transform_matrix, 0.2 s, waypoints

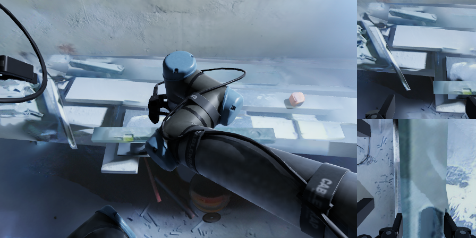R 424 17 836, -1 0 -100, 100 3 -1, 51. L 372 365 1153, 49 2 -87, 3 -100 -1, 88. Camera 80 0 1477, 53 5 -85, 5 -100 -3
right matrix: -0.027 1.000 -0.008 0.424 1.000 0.027 -0.002 0.017 -0.002 -0.008 -1.000 0.836; gripper: 0.051
left matrix: 0.874 0.026 0.485 0.372 0.019 -1.000 0.019 0.365 0.486 -0.008 -0.874 1.153; gripper: 0.088

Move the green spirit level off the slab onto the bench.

right matrix: -0.027 1.000 -0.006 0.426 1.000 0.027 -0.001 0.018 0.000 -0.006 -1.000 0.837; gripper: 0.011
